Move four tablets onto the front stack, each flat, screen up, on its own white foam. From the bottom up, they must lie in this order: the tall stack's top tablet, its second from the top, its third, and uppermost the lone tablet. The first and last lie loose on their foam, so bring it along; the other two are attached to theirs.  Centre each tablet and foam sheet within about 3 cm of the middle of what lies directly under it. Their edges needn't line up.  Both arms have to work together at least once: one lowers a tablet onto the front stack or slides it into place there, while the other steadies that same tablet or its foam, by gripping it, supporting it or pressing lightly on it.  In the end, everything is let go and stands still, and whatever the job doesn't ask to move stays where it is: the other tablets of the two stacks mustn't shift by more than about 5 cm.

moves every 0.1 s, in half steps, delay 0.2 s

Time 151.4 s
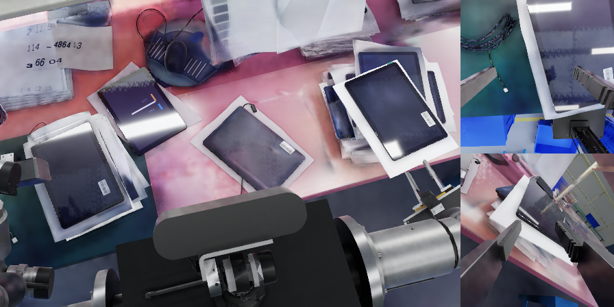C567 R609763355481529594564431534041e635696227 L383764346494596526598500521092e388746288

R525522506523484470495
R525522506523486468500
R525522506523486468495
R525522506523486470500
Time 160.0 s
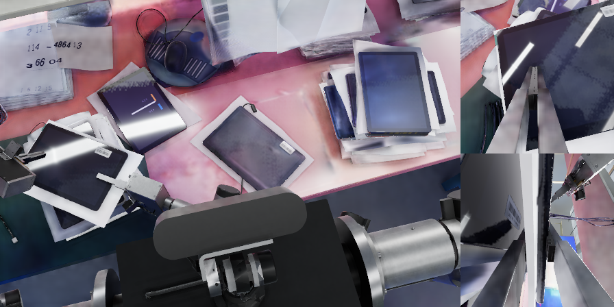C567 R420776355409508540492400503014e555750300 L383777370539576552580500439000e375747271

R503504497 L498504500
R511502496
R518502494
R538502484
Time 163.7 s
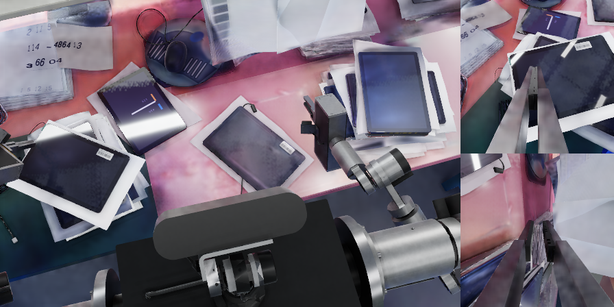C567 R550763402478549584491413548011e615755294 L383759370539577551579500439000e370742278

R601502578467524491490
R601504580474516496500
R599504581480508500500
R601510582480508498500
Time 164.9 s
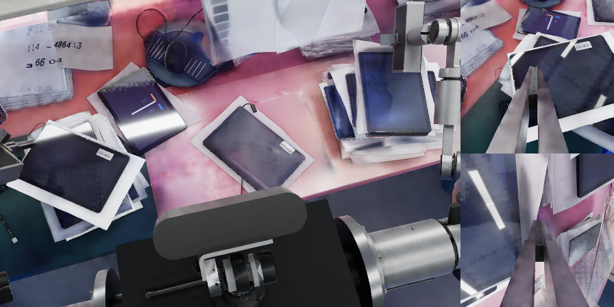C567 R608770448501585553501447585000e617735344 L383759370539577551579500439000e370742278

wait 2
R497514497
R495528497500496500500
R497528497
R500522498
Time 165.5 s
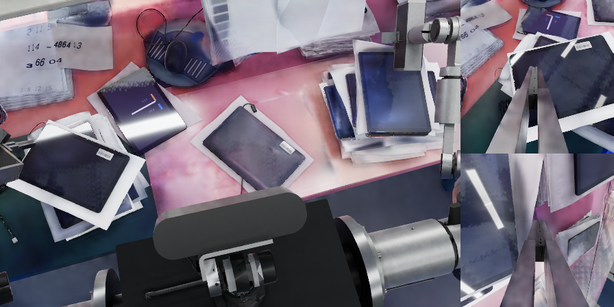C567 R608772449501584554500446584000e617735344 L383759370539577551579500439000e370742278

R500514492
R499508485
R499506475
R501504467
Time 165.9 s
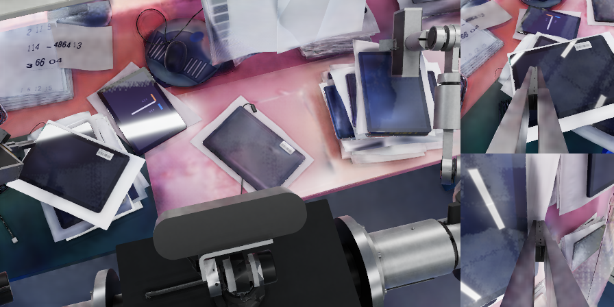C567 R608775447500584553500447584000e618737341 L383759370539577551579500439000e370742278

R501504457
R501502451
R502502455
R503504460
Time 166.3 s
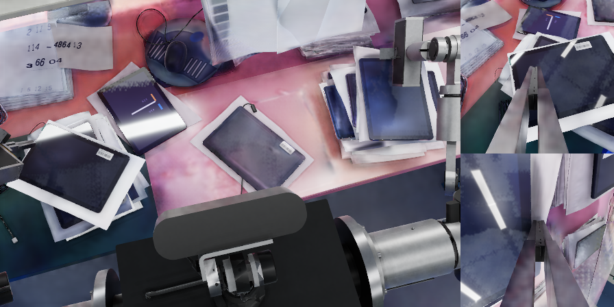C567 R607775440500584554500446584000e620740336 L383759370539577551579500439000e370742278

R501502469
R500502480
R501478488500502500514
R500454490500502500507
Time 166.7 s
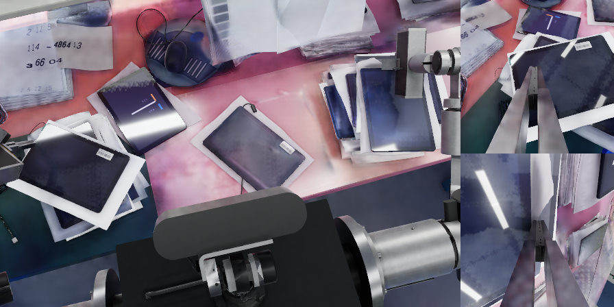C567 R607775433500584555500445584000e623742330 L383759370539577551579500439000e370742278

R500458455514496501500
R501470420528490502500
R503486396533488501500
R502492388534490502500
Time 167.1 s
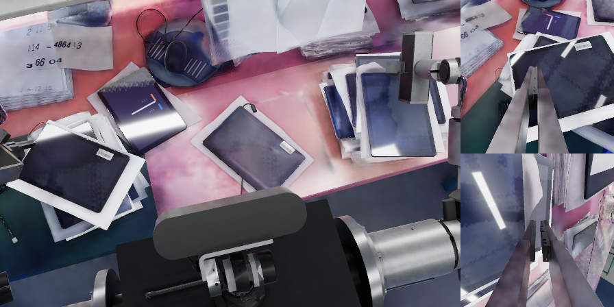C567 R607767425498579561499439579005e627743321 L383759370539577551579500439000e370742278

R502498382534488502505
R500500381534488502505
R502504388534498502506
R503506394536506504500e463414305
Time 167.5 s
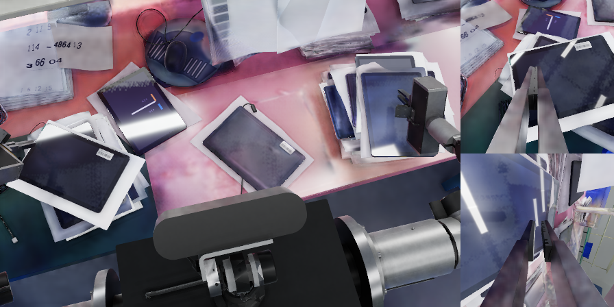C567 R607764399490557582492418556010e636739274 L383759370539577551579500439000e370742278

R502506398536508504506e454410340
R504508400536510502500
R503508402536512504506
R501506404536510504500
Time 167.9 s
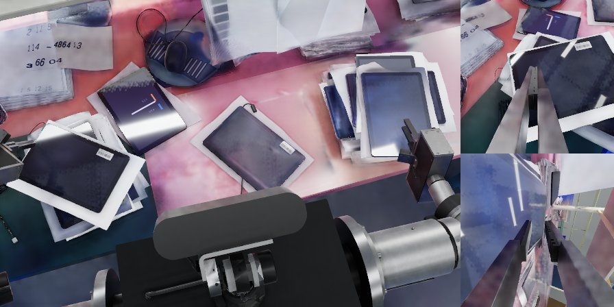C567 R607764378493530595497405530018e629724239 L383759370539577551579500439000e370742278

R500526426533508501507
R499546449531506501505e451536501
R498552479520504502505e463550518
R497552503512502501500
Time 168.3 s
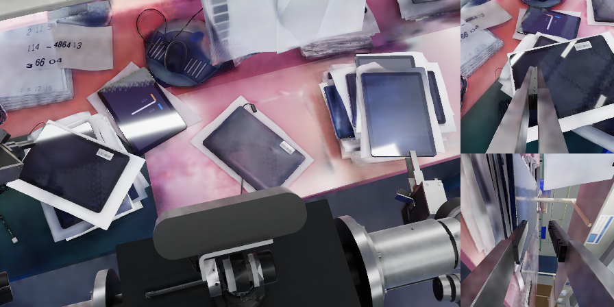C567 R608768363499507600499400507026e622719230 L383759370539577551579500439000e370742278

R500526508506500499500
R499506504
hold
hold
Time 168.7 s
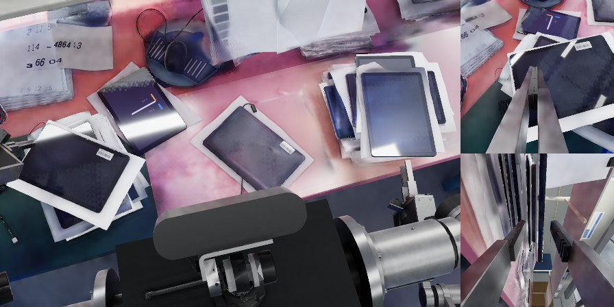C567 R607776362500499600500400499029e617727234 L383759370539577551579500439000e370742278

hold
R500500516
R500498535
R499498549
R500498555
R501498549500500500495
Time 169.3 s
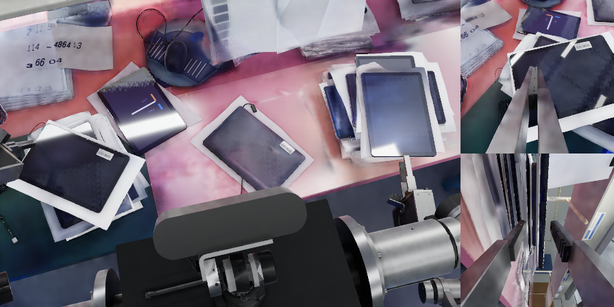C567 R607776367500500600500400500029e618729236 L383759370539577551579500439000e370742278

R501498543500500500495
R501498525500500500473
R501498506500500500474
R500498500500500500485
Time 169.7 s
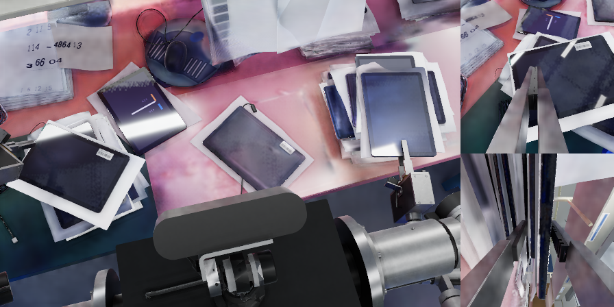C567 R607776376500500600500400500021e618734241 L383759370539577551579500439000e370742278

R500498500500500500488
R500490500500500500488
R500480500500500500488
R500462500
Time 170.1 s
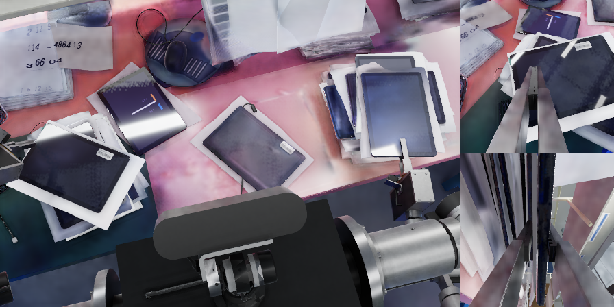C567 R607775377500501600500400501013e619734241 L383759370539577551579500439000e370742278

R500450500
R500470500
R502492500
hold
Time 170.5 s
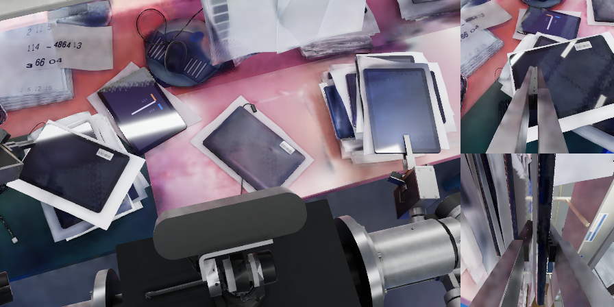C567 R607769376500501600500400501013e619731239 L383759370539577551579500439000e370742278

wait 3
R475496492502496500490
R453494483502492500490
R422490472500486500490
R399488465500482500490
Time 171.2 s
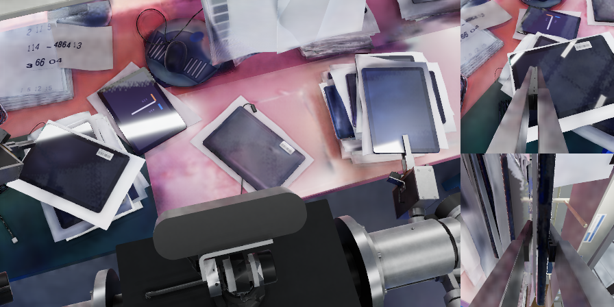C567 R604768375498500600500400500013e619730238 L383759370539577551579500439000e370742278

R385488462500480500490
R382486461500478500490
R379488463500478500490
R378490467500478500490
